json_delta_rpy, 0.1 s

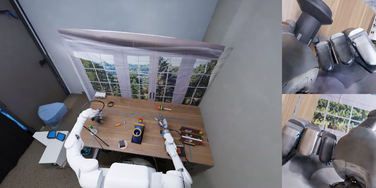R 638 -197 163, 45 89 10, -82 36 45, 95, tips -59 -116 225, -58 -230 224, -17 -148 123, 4 -150 118, 19 -160 112. L 620 471 73, 0 61 -79, 94 -27 -22, 41, tips -71 135 225, -73 190 225, -34 144 124, -13 145 122, 3 152 113. Camera -98 -29 1280, 69 1 -72, 5 -100 4

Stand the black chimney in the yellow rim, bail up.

{"left": {"position": {"x": -0.3, "y": 0.1, "z": -1.5}, "grip": 0.00}}
